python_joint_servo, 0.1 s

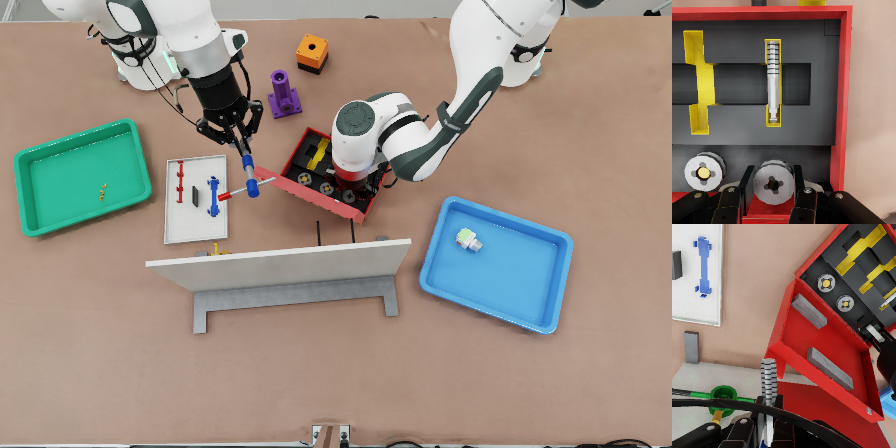R joints 67 -15 -24 -138 -24 146 -138, 424 -159 294, 37 18 -91, -33 94 6, 13. L joints -24 36 -27 -109 23 140 142, 418 59 38, 0 0 -100, 43 90 0, 36. Camera 850 35 1043, -33 -1 -94, 0 100 -1
right.servo_j([1.168, -0.254, -0.427, -2.410, -0.410, 2.546, -2.416])
right.gripper.move(0.013)
left.servo_j([-0.412, 0.630, -0.463, -1.907, 0.403, 2.441, 2.484])
left.gripper.move(0.036)

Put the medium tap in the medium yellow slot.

right.servo_j([1.201, -0.186, -0.447, -2.356, -0.417, 2.551, -2.489])
right.gripper.move(0.000)
left.gripper.move(0.000)
